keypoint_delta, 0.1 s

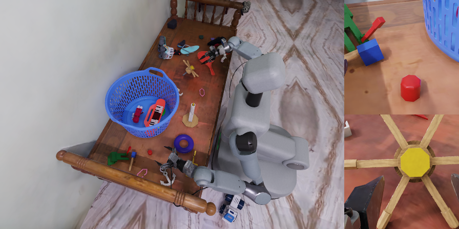R 250 1050 1154, -86 45 -24, -27 1 96, 53. L -78 1037 338, -81 27 51, 53 -1 85, 101. Camera 1180, 0 86 51, 100 0 0

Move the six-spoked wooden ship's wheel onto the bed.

R494502499501504505504504496
